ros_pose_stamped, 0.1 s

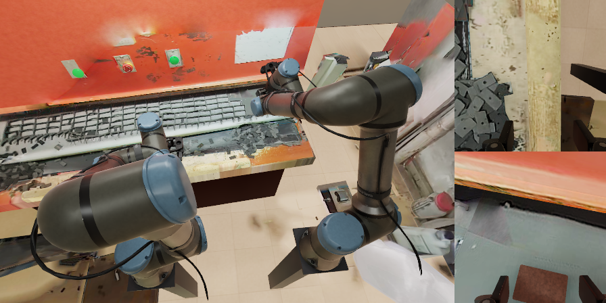R 736 -223 99, 50 10 -86, 30 -95 6, 70. L 363 262 62, 0 0 -100, -100 -8 0, 61. Camera -178 41 967, 56 -4 -83, -8 -100 -1
right_pose: {position: {x: 0.7356, y: -0.2229, z: 0.0986}, orientation: {x: -0.952, y: -0.155, z: -0.263, w: 0.012}}
right_gripper: {position: 0.0699}
left_pose: {position: {x: 0.3633, y: 0.2624, z: 0.0621}, orientation: {x: -0.735, y: 0.678, z: -0.001, w: 0.000}}
left_gripper: {position: 0.0614}

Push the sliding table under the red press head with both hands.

right_pose: {position: {x: 0.7373, y: -0.2237, z: 0.1120}, orientation: {x: -0.945, y: -0.219, z: -0.242, w: 0.012}}
right_gripper: {position: 0.0702}
left_pose: {position: {x: 0.3633, y: 0.2623, z: 0.0621}, orientation: {x: -0.734, y: 0.679, z: -0.001, w: 0.000}}
left_gripper: {position: 0.0615}
